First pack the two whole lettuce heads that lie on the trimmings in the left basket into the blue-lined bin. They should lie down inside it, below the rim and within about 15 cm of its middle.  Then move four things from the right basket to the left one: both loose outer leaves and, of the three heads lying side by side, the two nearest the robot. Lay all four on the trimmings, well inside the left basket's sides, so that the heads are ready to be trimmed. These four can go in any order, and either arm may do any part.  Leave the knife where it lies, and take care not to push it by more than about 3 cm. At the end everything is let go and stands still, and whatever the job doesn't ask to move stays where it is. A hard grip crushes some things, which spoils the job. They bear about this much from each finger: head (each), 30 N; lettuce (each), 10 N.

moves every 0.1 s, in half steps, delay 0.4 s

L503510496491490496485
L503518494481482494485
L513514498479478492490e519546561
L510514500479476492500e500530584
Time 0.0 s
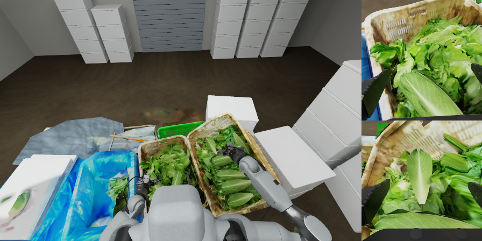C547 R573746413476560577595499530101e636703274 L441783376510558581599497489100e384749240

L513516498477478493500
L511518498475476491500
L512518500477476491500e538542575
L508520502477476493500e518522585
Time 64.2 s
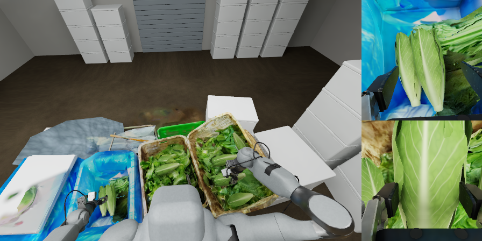C547 R572755354489599504480494598067e622647280 L355786337487581557597500522079e374664228

R435504510
R433506509498496502490
R433506509
R436504512500498502490
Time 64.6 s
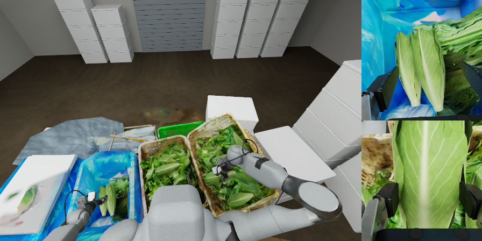C547 R557755357487599504479493598067e618644291 L355786337487581557597500522079e374664228

R434504514
R436504514498496502490e453478554
R434506514
R434508516500496500490
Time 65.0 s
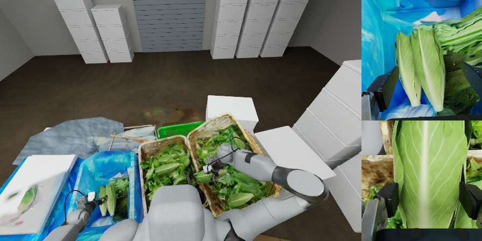C547 R543756360484599504477493597067e612641302 L355786337487581557597500522079e374664228

R436508512
R436512512500498502490
R434518516499496504490
R438520512e442490548
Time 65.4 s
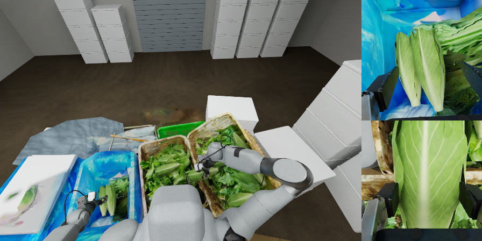C547 R529757363483598503476493597067e604638312 L355786337487581557597500522079e374664228

R438524512500498502490e436490545
R440530515500496502490
R443532511
R443536511500498502490
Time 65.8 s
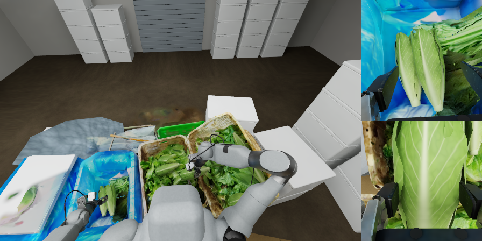C547 R515760366481598503475492596067e595638323 L355786337487581557597500522079e374664228

R445542512500498502490
R447544508498496502490e447518543
R449546508500496502490e447522541
R453552511500498502490
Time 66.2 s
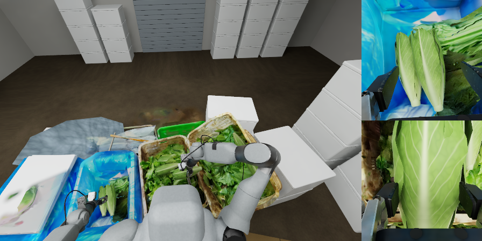C547 R503765370479598503473491596067e583639332 L355786337487581557597500522079e374664228

R456554506497498504490
R456554508
R456554508500498502490
R456554506
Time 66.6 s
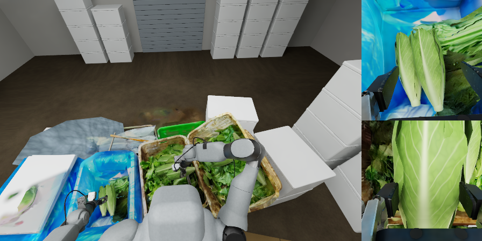C547 R492774372477597503472490595067e573644341 L355786337487581557597500522079e374664228

R456554506497496504490e479562537
R456556508e483570535
R458556508499500504490
R458558506
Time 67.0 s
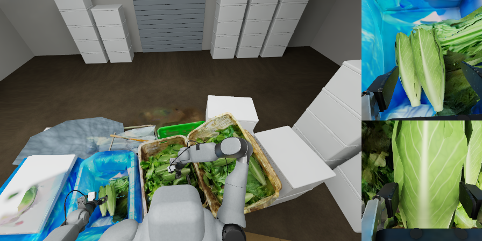C547 R483785374475597503471489595067e566652349 L355786337487581557597500522079e374664228

R460560504500496502490
R462560505e481572523
R475556505e494572519
R482548500
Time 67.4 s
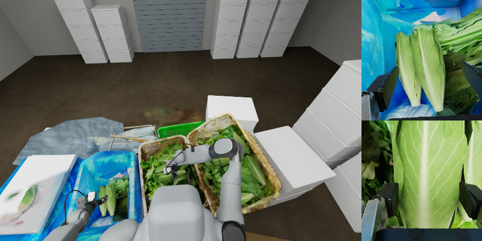C547 R474797376472596503470489595067e561665356 L355786337487581557597500522079e374664228

R489540502
R492526500
R496522497e509534504
R496520497500498502490e516538503
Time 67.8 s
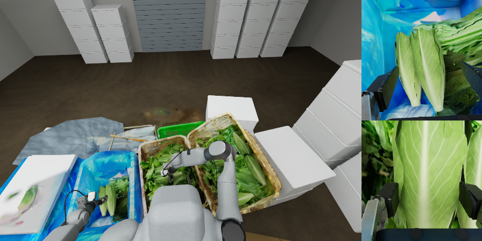C547 R468808378472596503469488594067e557677360 L355786337487581557597500522079e374664228

R497520493
R498516498
R498514500
R498516498
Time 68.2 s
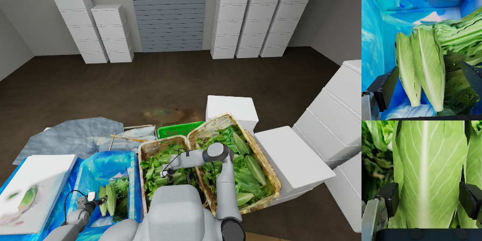C547 R466814378472596503468488594067e556683361 L355786337487581557597500522079e374664228

R499518496e506528501
R499514496e510528500
R500508498498500500519
R504504499498500498519
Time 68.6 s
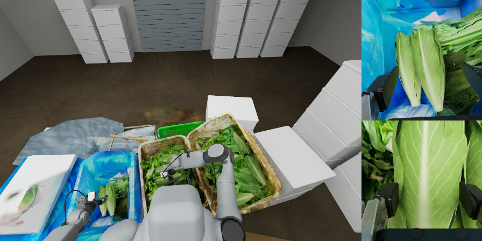C547 R466817378471596503469488594067e557687361 L355786337487581557597500522079e374664228

R504502499498500498515
R503502496498500500505
R501502496
R501500496
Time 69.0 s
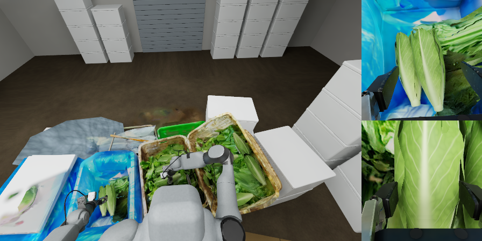C547 R466819378470596502469488594075e558691361 L355786337487581557597500522079e374664228

hold
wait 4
R500472498
R503446496
R519414496
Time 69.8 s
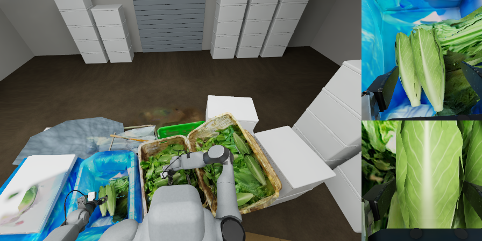C547 R466819378471596502469489594085e558690361 L355786337487581557597500522079e374664228

R540400485500498498500
R562408475499498496500
R576420466499500494500
R587430462499500494506e558412456
R585430462497498493506e551406449
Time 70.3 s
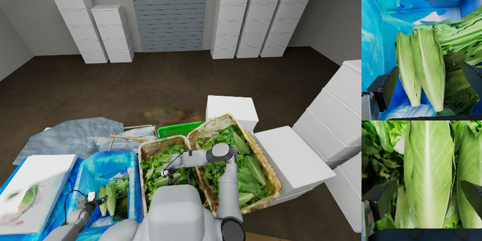C547 R469807377471596501469489594085e563682360 L355786337487581557597500522079e374664228

R590430465497500493500
R588430466499500494500
R589432464499500494500e553420427
R587430464499500494500e546420419
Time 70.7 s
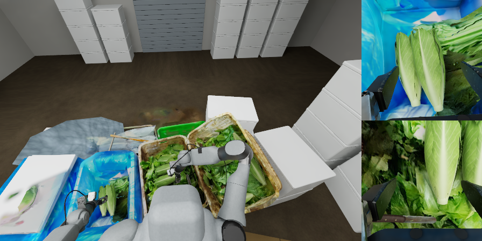C547 R485790370474597500468492595088e576665352 L355786337487581557597500522079e374664228

R588434468499500494500
R581438469499500496500
R571448473
R559458479501500496500e528462432
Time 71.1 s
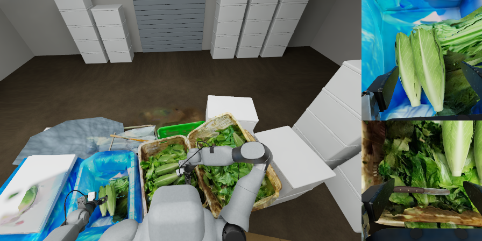C547 R502776363478598497468495595091e588651339 L355786337487581557597500522079e374664228

R557466479e519462436
R562468477499502494500
R564472476
R561474479501500496500
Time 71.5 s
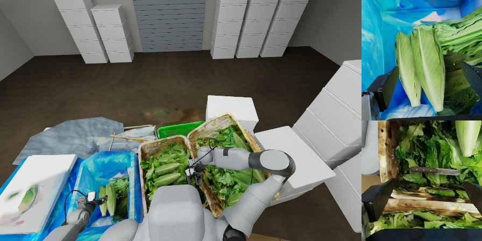C547 R518764357481598496468498595091e600642323 L355786337487581557597500522079e374664228

R562480475
R564482476498500498500
R562484474497502495500
R563488478
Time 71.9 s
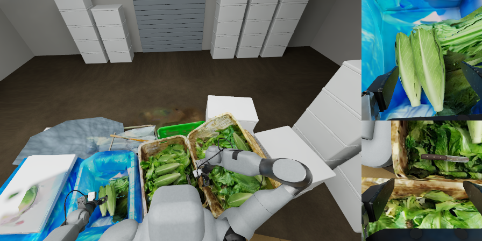C547 R531758352484599495468499595091e605638310 L355786337487581557597500522079e374664228

R564492474
R562494474498502498500
R562496475e520512441
R566498476499500496500
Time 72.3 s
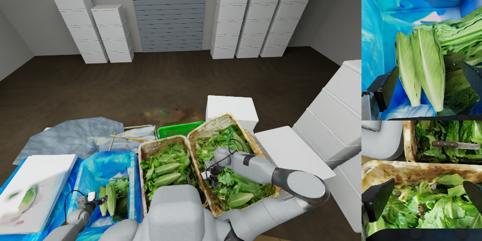C547 R544754346487599494468502595091e613639297 L355786337487581557597500522079e374664228

R566500474
R564502476498502498500
R564502474498502498500
R564500476501502496500
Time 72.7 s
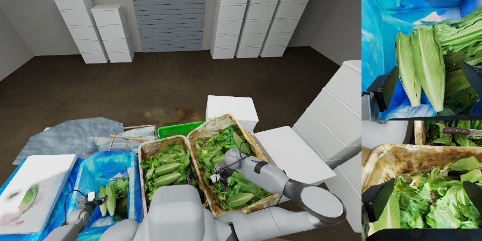C547 R557753341489599493468503595091e619643284 L355786337487581557597500522079e374664228

R562506475e481476451
R558510477499502496500e474468464
R553510480497504495500
R541506488
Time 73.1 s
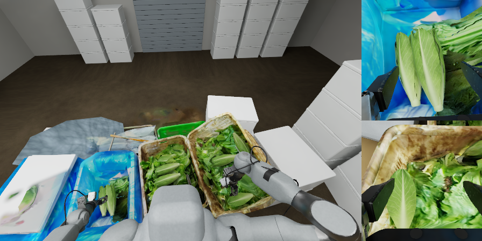C547 R570754336491599492468505595091e621644273 L355786337487581557597500522079e374664228

R528504493
R524504494e485484493
R524506494500500498500e484482497
R522506494
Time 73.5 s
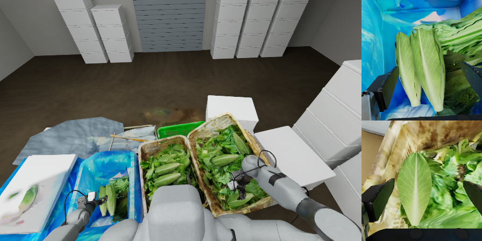C547 R581756331493599491469507595091e618641266 L355786337487581557597500522079e374664228

R517506495
R517504497
R517504497
R517504497501502496500
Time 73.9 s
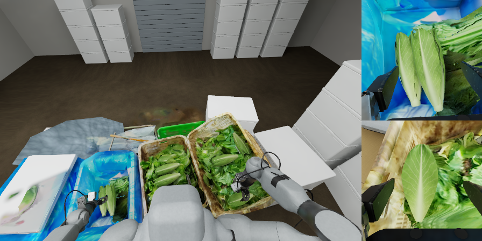C547 R585757329493599491469507595091e616639264 L355786337487581557597500522079e374664228

R515502499
R508500500
R504500501
hold
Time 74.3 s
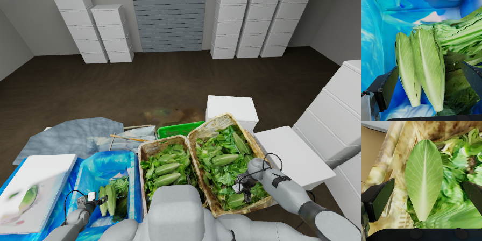C547 R588758328494599491469507595091e615639263 L355786337487581557597500522079e374664228

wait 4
R506530499496502499500
R511554496494504499500
R504548493494504501500
R503540494
R505540497
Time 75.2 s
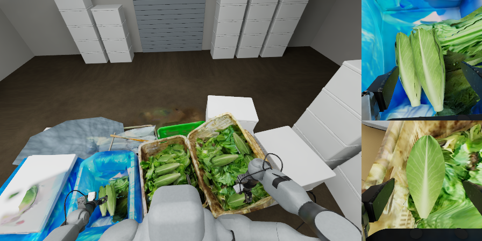C547 R589759328495599491470507595091e615639263 L355786337487581557597500522079e374664228

R503538494
R501524496498502502500
R500520498
R500520500
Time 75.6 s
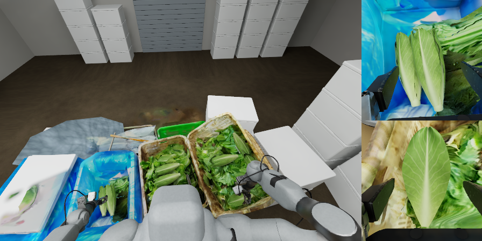C547 R591768328496599489472510595091e619642269 L355786337487581557597500522079e374664228

R500518498
R500516498
R500516498
R500518498
